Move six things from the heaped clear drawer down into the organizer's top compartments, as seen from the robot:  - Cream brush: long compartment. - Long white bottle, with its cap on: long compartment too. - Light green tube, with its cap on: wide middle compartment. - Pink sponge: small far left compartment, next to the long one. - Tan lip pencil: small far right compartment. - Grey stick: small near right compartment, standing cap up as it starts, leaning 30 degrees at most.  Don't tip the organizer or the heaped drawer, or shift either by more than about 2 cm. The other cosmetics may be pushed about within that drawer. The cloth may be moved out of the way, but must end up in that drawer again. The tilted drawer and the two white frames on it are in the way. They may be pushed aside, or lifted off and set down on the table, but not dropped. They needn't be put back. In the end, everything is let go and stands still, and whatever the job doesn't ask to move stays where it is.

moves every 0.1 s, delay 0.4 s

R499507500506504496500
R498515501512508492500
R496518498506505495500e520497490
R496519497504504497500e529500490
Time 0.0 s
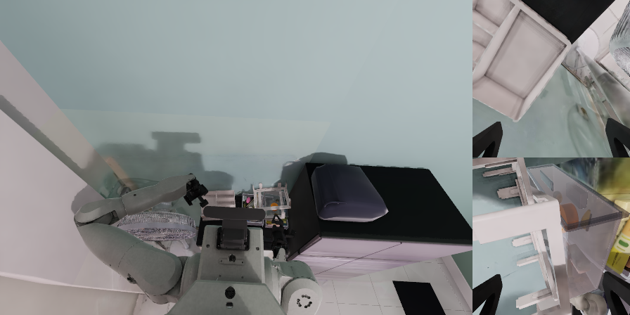C552 R570785359504536593501593464089e534761204 L450769382502600501425502434089e360698322

R499509500509504493500e533503493
R500514500508505492500
R497512500503503497500
R496506501503502498500e523504500
R498502503505503497500e532505501
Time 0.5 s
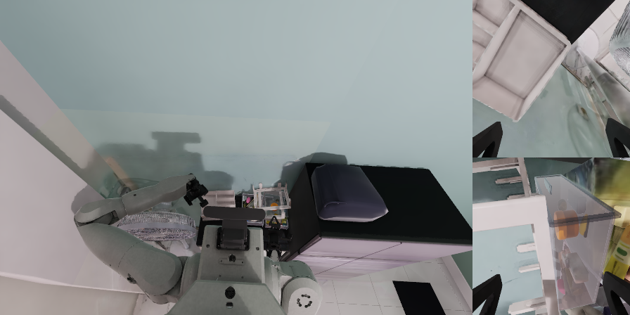C552 R569788359514523596506597476090e536760202 L450769382502600501425502434089e360698322

R498506503506502495500e533506502
R501510501505503495500
R499508501506503496500
R496505502504502498500e513505505
R497503502e516503503
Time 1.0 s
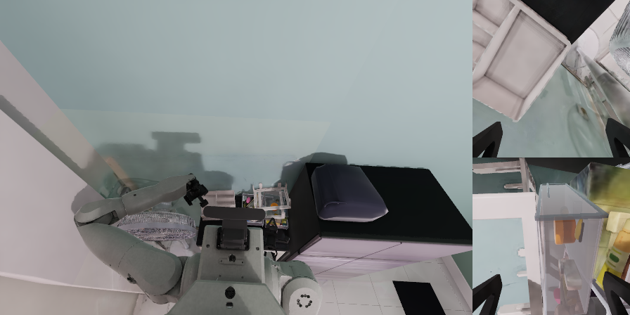C552 R568793359523511597514598486090e545761201 L450769382502600501425502434089e360698322

R500499502
R504498502
R499499502
R498499501
hold
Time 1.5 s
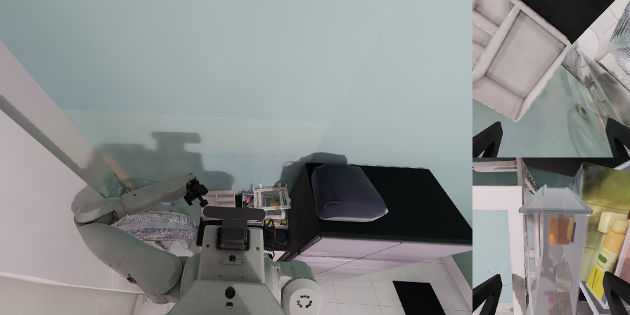C552 R568796359527504596518598491090e551763202 L450769382502600501425502434089e360698322

hold
hold
R501499507
R501499513500500501500
R501497512
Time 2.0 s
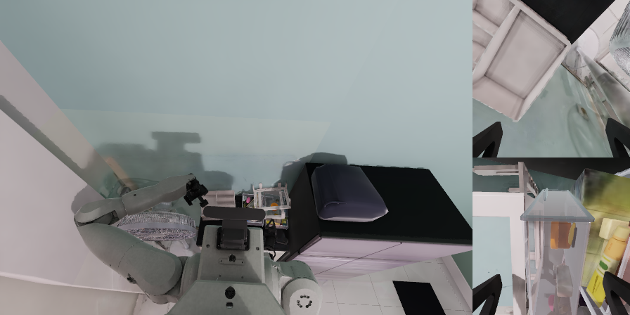C552 R569796359527504596519598491090e552763202 L450769382502600501425502434089e360698322

R502498511e516507509
R502501509e518506508
R502502509
R504500506
R502500506
R502501506
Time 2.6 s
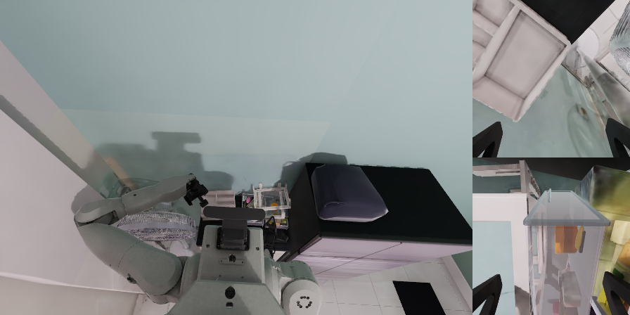C552 R569795363527503596517598492090e553766206 L450769382502600501425502434089e360698322

R502502507e508504507
R503500508e509505508
R502500506
R501501502
hold
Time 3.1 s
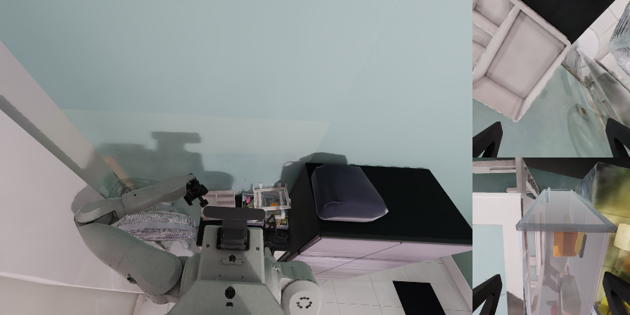C552 R570795366527503596518598491090e557767208 L450769382502600501425502434089e360698322

hold
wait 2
R501501500500500500460 L500500500500500500460
R500501500500500500460 L500500500500500500460
R500501500500500500460 L513502500499508501469
R500500500500500500460 L527504501498516501490
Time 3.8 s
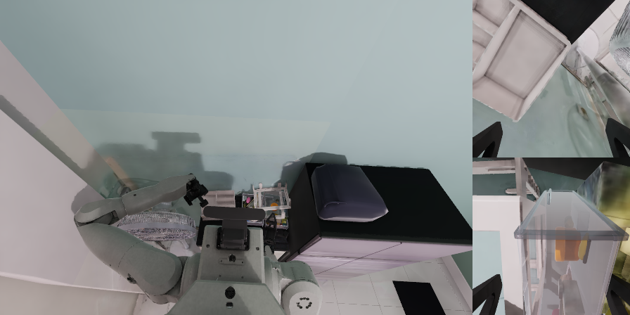C552 R570795368527503596518598492090e559769210 L450769382502600501425502434089e360698323

R500500500500500500460 L538506501498520501500e522516530
R500500500500500500460 L540505501499520502500e525517531
R500488497 L539507500498520502500
R500477493 L537509498497520502500
R498477480 L534506500498518501500
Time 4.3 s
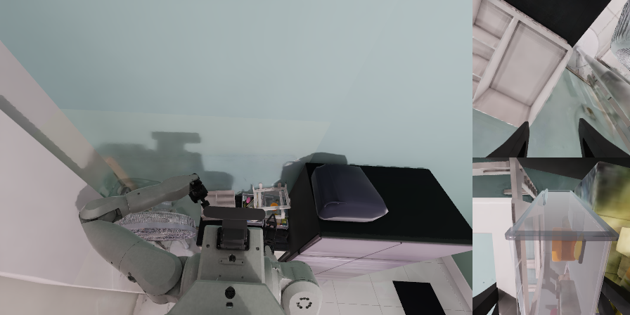C552 R571796368527504596518598491072e559769210 L453770381501600499419500442043e362699326

R496480469503500499490 L531504501498517501500
R496484470503500499490 L523504501499513502500
R497490468503500500490 L522503502499512502500
R498491467505500502490 L523502501499513501500
R498490466505500502490 L524503501499513501500
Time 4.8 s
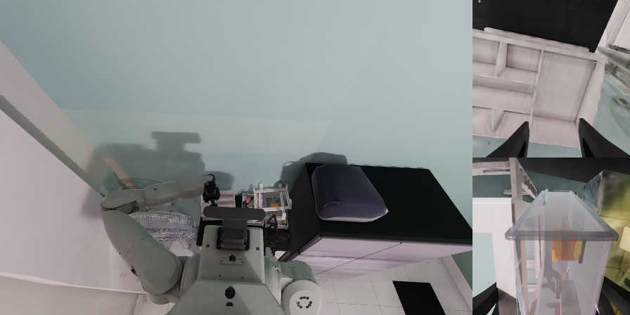C552 R570792363527507596516598489072e559765205 L472773381497600496403496475043e375705341

R498494464503500502490e505473473 L525503501499513501500
R498494463503500503490e506472473 L525503501499514502500
R497492465504500502490 L524503502499513502500
R498493465504499502490 L525503501499513501500
R498494464504499503490 L525503501499514501500
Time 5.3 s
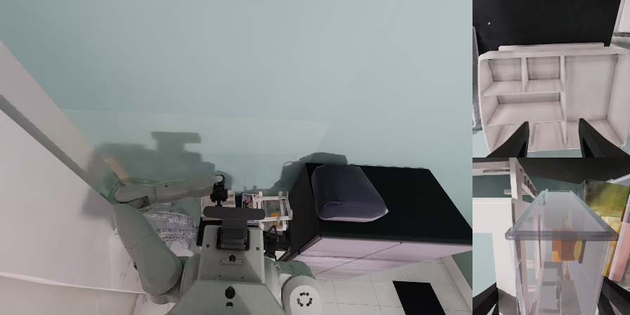C552 R568791348527505596514599491072e559755192 L482774381494600495400494495043e384707348

R498494465504500503490 L523503501499513501500
R497497463504499502490e626478516 L522503501499513501500
R499501454504498502490e632474524 L521503501499514502500
R499504446504498501490e627471529 L520503501499513502500
R497510438504496500490e618469530 L524503501499512501500
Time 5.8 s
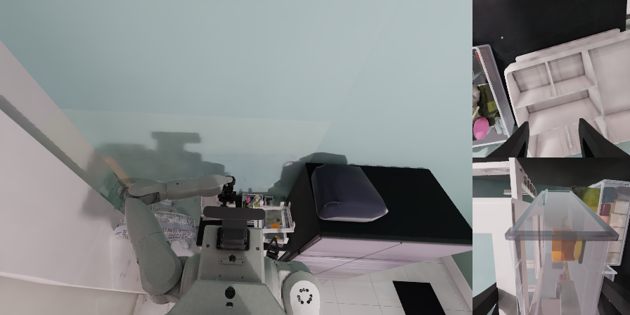C552 R567791330528504596508599494072e563742181 L494776381491599494402492520043e396708356

R499513432504496499490e606469531 L527503502499512501500
R500517431503496498490e591472529 L527504501498511501500
R502522431503496497490e574475525 L532505501498510501500
R502524434503496496490e555480520 L536506501497509501500
R503524441503496496490e536486513 L539507501497509501500
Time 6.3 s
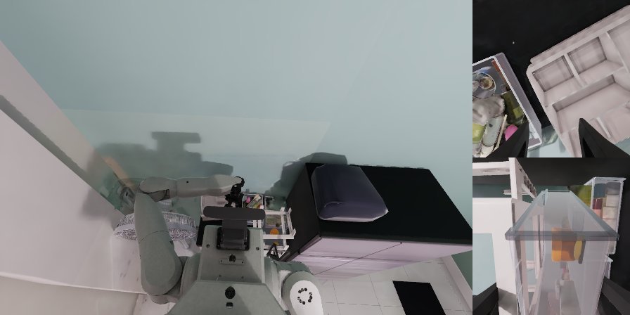C552 R565792321528502596502600497072e589737183 L504778381488599494409491541043e407709362

R502515466502496497490e518492507 L527504500498506501500
R501509482502498498490 L526505500498506501500e529495510
R497505485505499500490 L529507501497507501500e534495510
R497512478505499500490 L536507505498509501500
R497510484 L530501501499507500500
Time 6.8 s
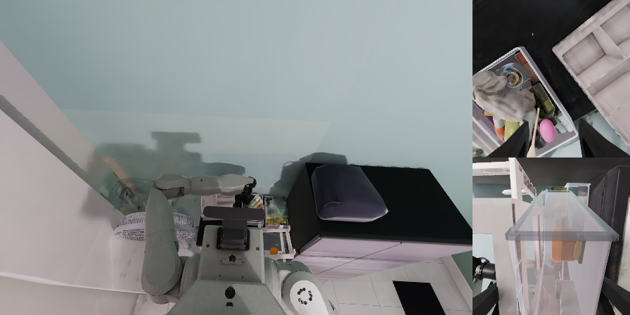C552 R564802298525500597504600499072e610731189 L518780382485599493416491554043e421711367

R497499495 L526509497498504500500
R497490503504500500490 L521516499498503500500
R497489504505500500490 L518519502499503501500
R498491504504500500490 L517518496498503501500
R498494503 L512510495
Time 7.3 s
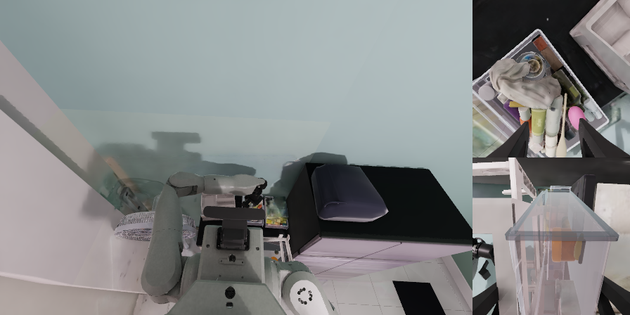C552 R564811287524502597505600497071e609730188 L533783382482598491424492565043e438710371

R499497502 L508508497
L504510499
L502511501500499500500
L503511498
L504509497
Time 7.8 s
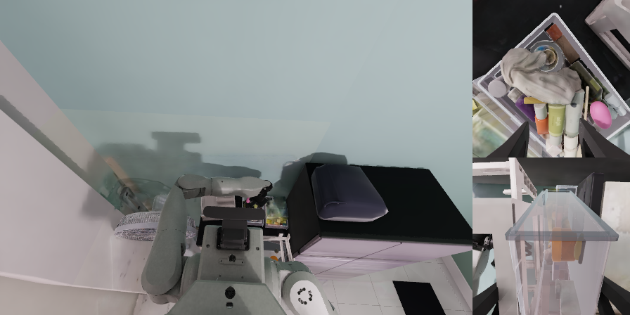C552 R564809288524499597505600500071e608731188 L540790382481598490427492567043e446714370

L504508497
L504508498
L503508499500499500500
L502505498
L501502498
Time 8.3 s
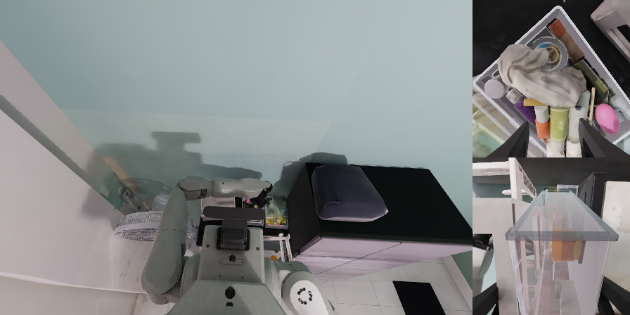C552 R564809288524499597505600500071e608731188 L541794383481598490426492567043e448717369

hold
hold
L505509498
L508516496
L508519494
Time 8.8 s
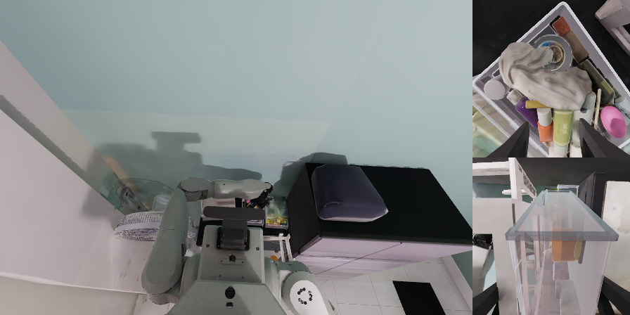C552 R564809288524499597505600500071e608731188 L542796382481598490425492566043e449719368

L505517493
L502513497
L501511500
L500510500
L501509499e501512494
L501509497e501512494
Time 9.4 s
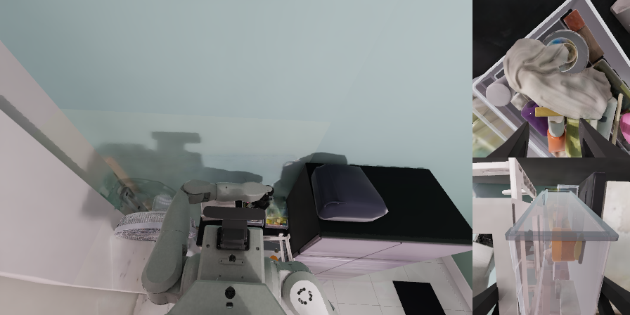C552 R564809288524499597505600500071e608731188 L544802381481598490425493566043e452723366

L501509496499499500500
L501507498
L500503500
hold
hold
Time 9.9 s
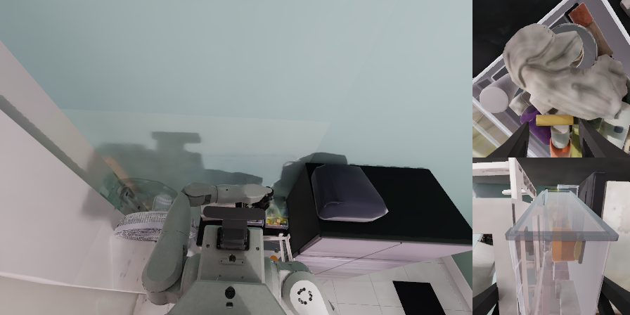C552 R564809288524499597505600500071e608731188 L545806381482598490425493566043e452727365

hold
L500500501500500500482
L500500501500500500482
L500500501500500500491
L500500500500500500493
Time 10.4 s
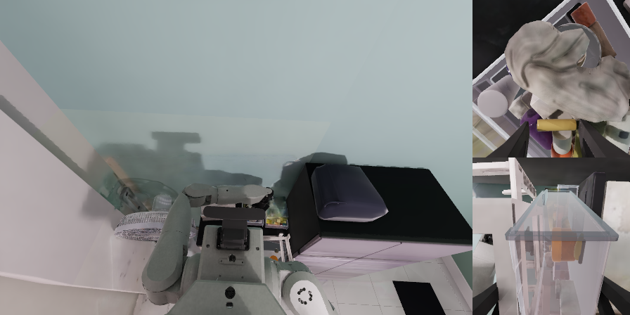C552 R564809288524499597505600500071e608731188 L545808380481598489425493565043e453728364

L500500500500500500493
L500500500500500500493
L498499503
L496498506
L499485506
L502472505
L500464507503493497490
L498462508506486494490
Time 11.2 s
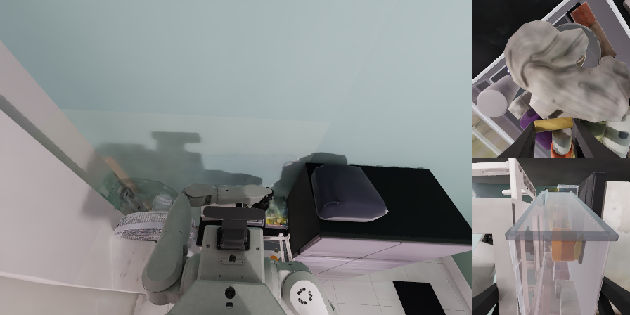C552 R564809288524499597505600500071e608731188 L545808380481598489425493565032e452727364

L489466507506483493490
L482470508505483494490
L473478512505484496490
L468483515505485497490
L473490513503489498490
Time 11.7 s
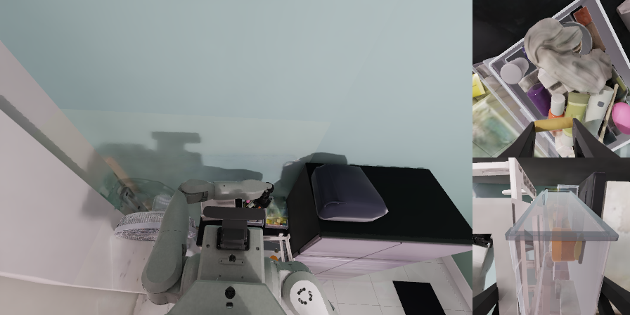C552 R564809288524499597505600500071e608731188 L546795382487599490419495558032e449722367

L472493514502491499490
L469494514503491499490
L466494514504490499490
L462494518503490499490
L462494519503490499490
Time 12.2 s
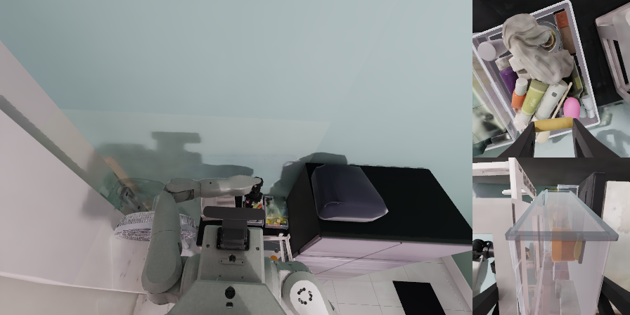C552 R564809288524499597505600500071e608731188 L534786388495600496406497534032e431719366

L464494518503489499490
L465494516504489499490
L465494516504490499490
L464494515503490499490
L464494516503490499490
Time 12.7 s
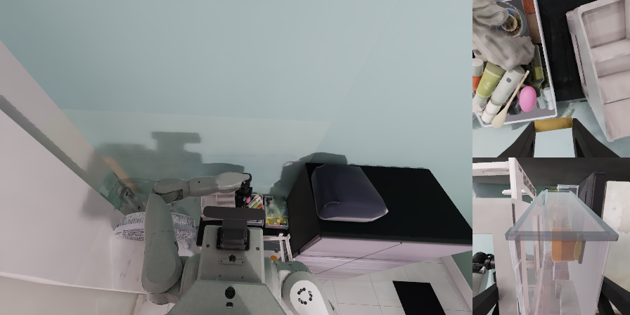C552 R564809288524499597505600500071e608731188 L520784394497600500402497520032e419717364

L468494515503491499490
L473495513503492499490
L479495510502494499490
L486496506501496499490
L495503503
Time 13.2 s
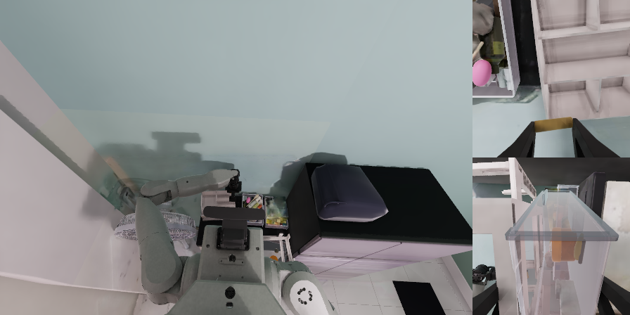C552 R564809288524499597505600500071e608731188 L502781403498600505400498501032e405715359

L501508501
L502510500
L503510499
L503510498
L502509498
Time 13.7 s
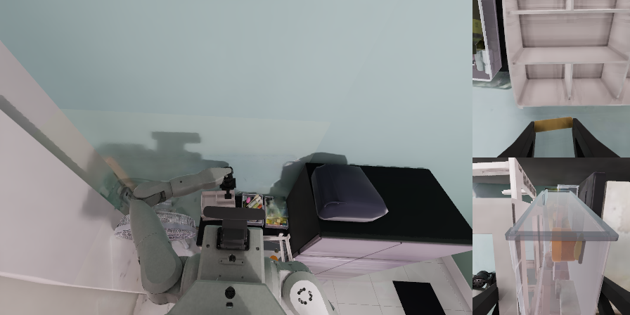C552 R564809288524499597505600500071e608731188 L495780407499600508400499493032e399714356

L502508498
L502507499
L502505499
L501503499e501506498
Le501506498
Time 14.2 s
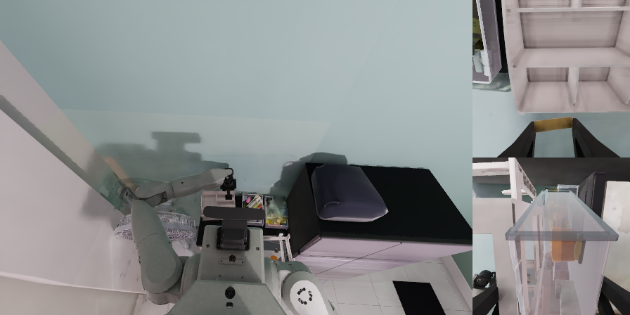C552 R564809288524499597505600500071e608731188 L496784407499600508400499493032e400715356

L501502498
hold
hold
hold
L503514500e504502502
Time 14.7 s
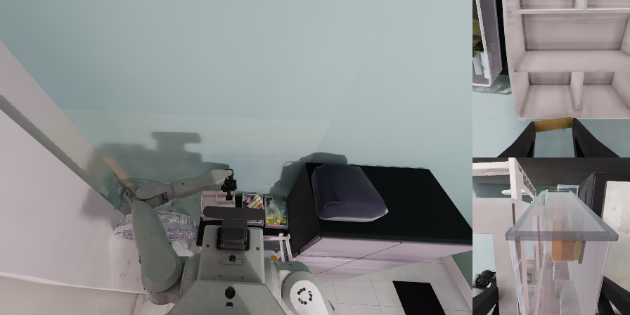C552 R564809288524499597505600500071e608731188 L496786407499600508400500493032e401717356

L505542500e511504504
L505553498e513505505
L501533495e508504503
L502506500
L502494505
L501495504
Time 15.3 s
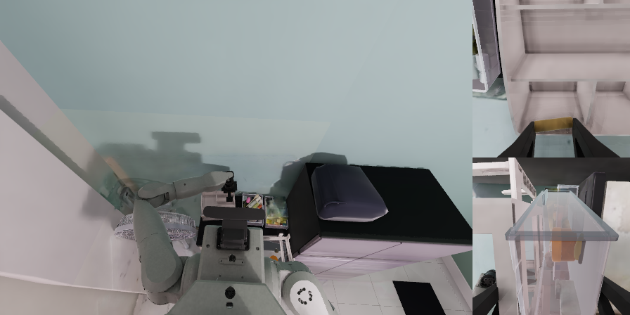C552 R564809288524499597505600500071e608731188 L497795407500600509400500493032e402718356

hold
hold
hold
L500501500500500500514
L500500500500500500506
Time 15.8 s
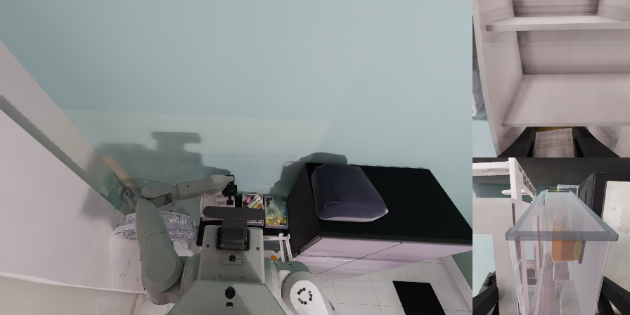C552 R564809288524499597505600500071e608731188 L498801406499600508400500493032e404719357

hold
hold
hold
hold
hold
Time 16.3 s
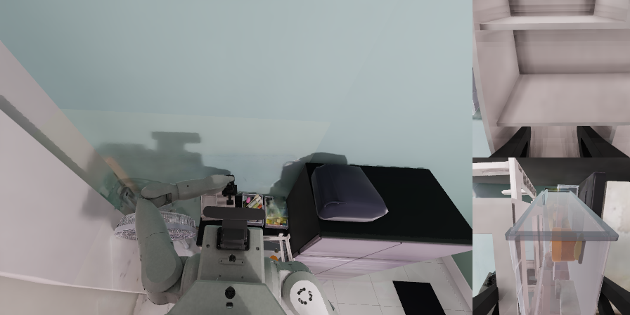C552 R564809288524498597505600500071e608731188 L498801406499600508400499493040e404719357

L498480501
L496461501
L504456499501504500500e494494499
L511463499502508500500e500500500
L522487484499514500500
L529507470496519502500
L522507479497513501500
